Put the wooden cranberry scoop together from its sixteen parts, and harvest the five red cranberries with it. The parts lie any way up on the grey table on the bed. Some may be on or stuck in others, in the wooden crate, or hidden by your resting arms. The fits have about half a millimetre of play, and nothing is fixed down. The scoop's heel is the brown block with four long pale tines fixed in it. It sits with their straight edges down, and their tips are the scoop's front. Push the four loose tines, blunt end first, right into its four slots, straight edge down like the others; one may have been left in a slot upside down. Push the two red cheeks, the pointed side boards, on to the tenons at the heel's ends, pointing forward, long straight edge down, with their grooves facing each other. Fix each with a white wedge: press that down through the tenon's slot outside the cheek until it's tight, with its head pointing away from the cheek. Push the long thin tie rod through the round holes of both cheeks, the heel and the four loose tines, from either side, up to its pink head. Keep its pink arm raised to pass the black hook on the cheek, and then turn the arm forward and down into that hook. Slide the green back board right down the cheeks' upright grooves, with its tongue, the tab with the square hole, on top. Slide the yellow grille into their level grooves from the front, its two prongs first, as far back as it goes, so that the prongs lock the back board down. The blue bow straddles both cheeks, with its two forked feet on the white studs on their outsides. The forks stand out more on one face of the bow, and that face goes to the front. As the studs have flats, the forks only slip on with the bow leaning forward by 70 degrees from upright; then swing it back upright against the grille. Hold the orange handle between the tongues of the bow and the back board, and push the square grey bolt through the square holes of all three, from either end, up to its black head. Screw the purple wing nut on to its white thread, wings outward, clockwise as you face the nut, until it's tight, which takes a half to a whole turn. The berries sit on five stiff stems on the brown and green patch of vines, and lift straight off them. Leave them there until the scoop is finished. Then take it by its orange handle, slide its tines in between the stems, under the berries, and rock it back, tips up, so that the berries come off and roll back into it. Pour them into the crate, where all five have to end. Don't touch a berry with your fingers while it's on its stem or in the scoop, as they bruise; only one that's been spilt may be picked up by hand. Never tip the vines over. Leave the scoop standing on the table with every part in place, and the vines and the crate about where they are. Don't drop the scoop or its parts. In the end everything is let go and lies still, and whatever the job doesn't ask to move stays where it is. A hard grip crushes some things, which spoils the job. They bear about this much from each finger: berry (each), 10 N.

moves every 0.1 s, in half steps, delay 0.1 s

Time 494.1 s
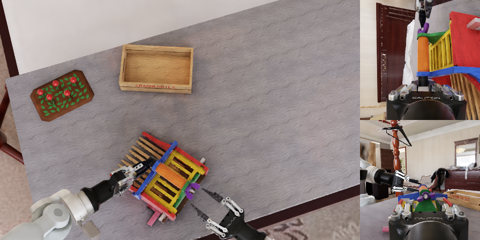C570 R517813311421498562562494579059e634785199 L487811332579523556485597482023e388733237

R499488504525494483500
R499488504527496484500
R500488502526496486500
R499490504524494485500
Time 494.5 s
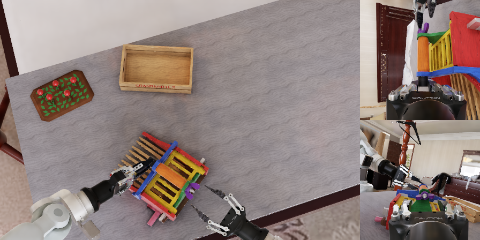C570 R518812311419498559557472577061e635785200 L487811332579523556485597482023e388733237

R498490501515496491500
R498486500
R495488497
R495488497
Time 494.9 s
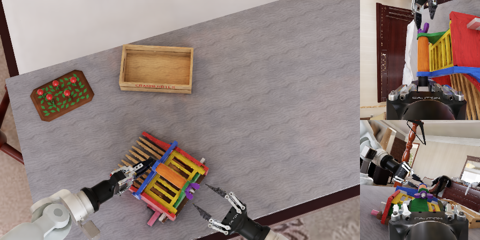C570 R519812312419499558555465576061e635785201 L487811332579523556485597482023e388733237

R495488497
R495488497
R495492497
R496494499
R498496500
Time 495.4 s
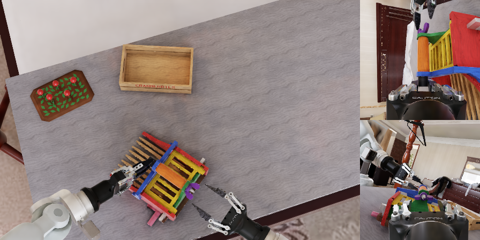C570 R518811312418498558555465576061e635785201 L487811332579523556485597482023e388733237

hold
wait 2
R491498504498500501500
R484498508
R486498507499500504500
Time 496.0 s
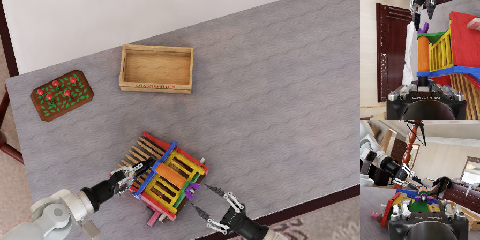C570 R516811313418498557555466577061e635786202 L487811332579523556485597482023e388733237

R488500507
R490502508
R490500508498500501500
R488502507
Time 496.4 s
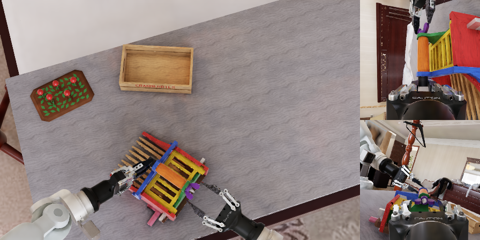C570 R514810314418497557555467577061e633789203 L487811332579523556485597482023e388733237

R487502509
R492502506498500500460
R498502501500500500460
R500502500500500500460
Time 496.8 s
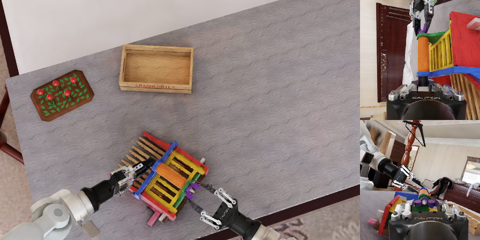C570 R512810315418497557555468577046e632790204 L487811332579523556485597482023e388733237

R500502500500500500460
R500502500500500500460
R500502500500500500460
R500502500488500507490
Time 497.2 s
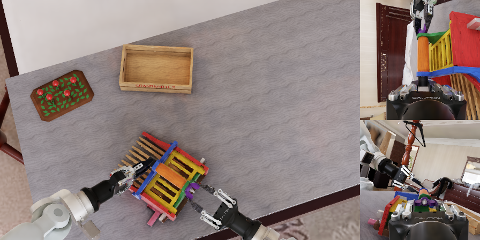C570 R512810315418497557555468577046e632790204 L487811332579523556485597482023e388733237

R500502500475500517490
R500502500473500518490
R500502500475500519490
R500502500473500518490
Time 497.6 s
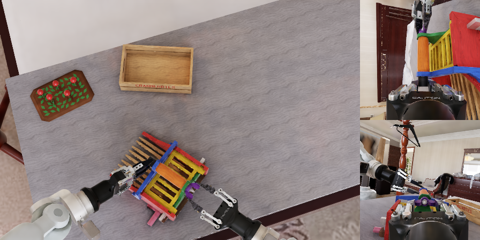C570 R512811315418496558558490581045e632790204 L487811332579523557485597482023e388733237

R500502500473500518490
R500502500473500518490
R500502500472500520490
R502502500485500511490
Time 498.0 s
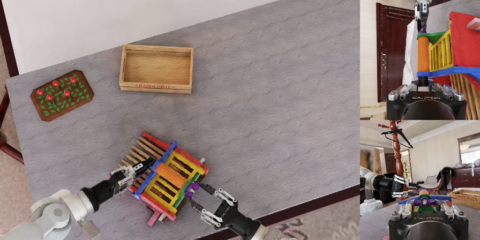C570 R512811315419496558557515581046e632790204 L487811332579523557485597482023e388733237

hold
hold
hold
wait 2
R500502500498500500517 L500500500502500500514
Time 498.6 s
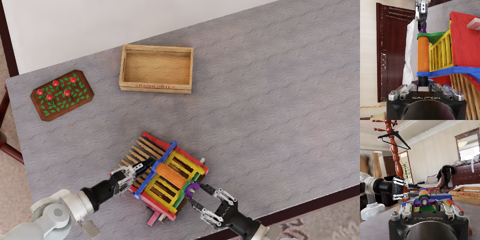C570 R512811315419496558557516581046e631791204 L487811332579523557485597482023e388733237

R500502500498500500517 L500500500502500500514
R500502500500500500514 L500500500500500498512
R500498500500500500505
hold
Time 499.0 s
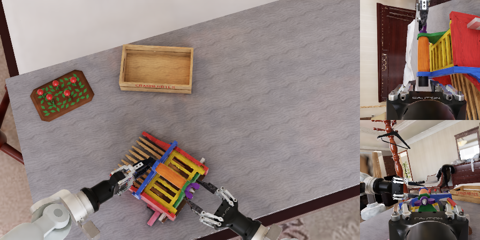C570 R512811315419497558557517580061e632790204 L487811332579522557486597482035e388733237

hold
hold
R522498485 L481494485
R545498468502500500500 L460488470
R540494473494500492500 L452476460
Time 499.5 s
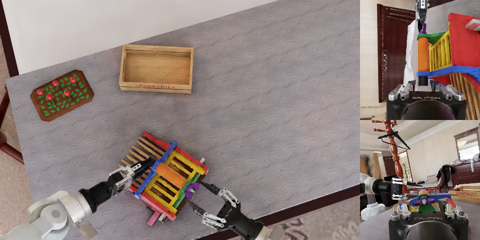C570 R517810312419496558557516581061e634786202 L483810330580522556485597483035e386732233

R524488485483498486500 L458468453
R508476492490498491500 L476474465
R500482498490498491500 L481478458e484502430
R495492505481498487500 L481474442e484506412
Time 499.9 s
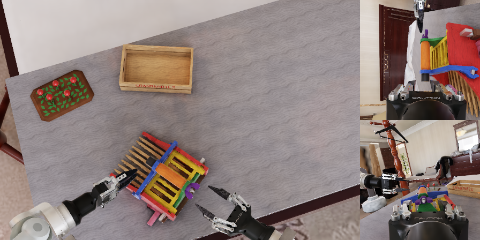C570 R520809310419510558558521579061e640778202 L477805321580522556485597482035e383731218

R494484509485496486500 L478472445
R489480510485496486500 L481476444
R491484512481498485500 L481480436
R489480512486496488500 L482484440
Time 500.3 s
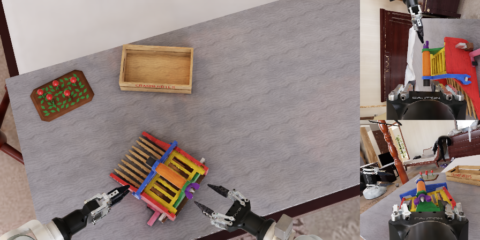C570 R519808312420528553560526576061e643777210 L472801309579522556485597482035e381732201

R486482515482496487500 L484496440
R485486521477496486500 L483510436
R486480517488494491500 L488512456
R485482521485492492484e512486594 L498502483
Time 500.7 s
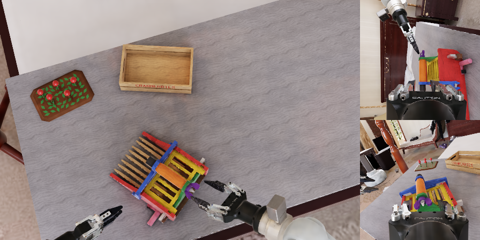C570 R517806315421541546560531574061e643779224 L468802298579522557485597482035e382735187

R482490522472492489484e509484624 L503498495
R484490533474488489489 L503498497
R477486536475486494500
R483496537472486495500e514398637
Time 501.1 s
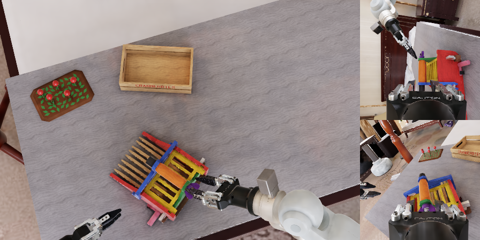C570 R512805317420554527555546569046e645773246 L468802298579522557486597482035e382735185

R485498537474484498500e504394620
R489502536473484500500
R490500534477486503500
R495502528485492501500
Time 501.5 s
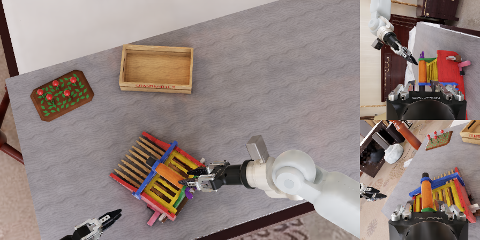C570 R507805321417556505546561565046e644756267 L468801298579522557486597482035e382735185

R495506519492494500500
R491506510491494502500
R489510510489494502500
R490508508489494502500
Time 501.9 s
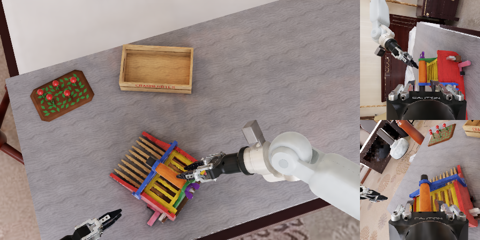C570 R506807323417555498542566562046e641749275 L468801298579522557486597483035e382735185

R489508510491494502500
R492506508493496502500
R497504505
Re496488507
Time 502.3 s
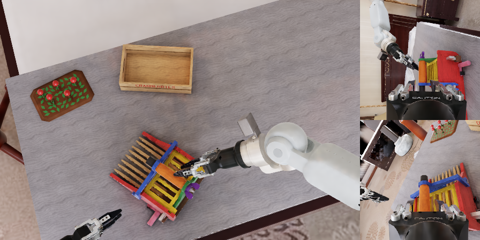C570 R505808325416554493540570559046e639746280 L468801298579522557486597482035e382735185

Re499490506
hold
hold
hold
